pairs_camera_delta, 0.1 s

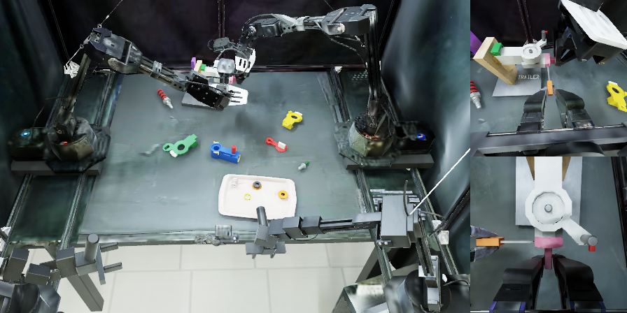R 16 -272 1435, -27 60 76, 16 -75 65, 8. L -25 -211 1384, 16 -24 96, 98 13 -13, 9. Camera 1017, 0 -65 -76

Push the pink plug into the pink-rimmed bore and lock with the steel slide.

R: position x=-3 y=+1 z=-2 rotation rx=+0.0 ry=-0.6 rz=+0.0 grip=-8 | L: position x=+0 y=-1 z=+2 rotation rx=+0.0 ry=-0.3 rz=+0.1 grip=-9
